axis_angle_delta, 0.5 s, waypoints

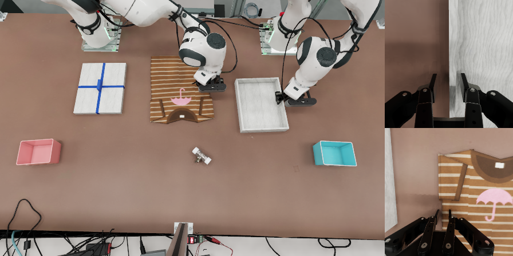R 320 108 18, 0 0 -100, 8 -100 0, 29. L 387 484 28, 0 0 -100, 5 -100 0, 37. Camera 837 30 933, -31 0 -95, -2 100 0

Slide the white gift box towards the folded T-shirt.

right position: 0.0 0.0 0.0; gripper: 0.0
left position: 0.0 -0.1 0.0; rotation: -0.38 0.33 -0.87 0.1; gripper: 0.0
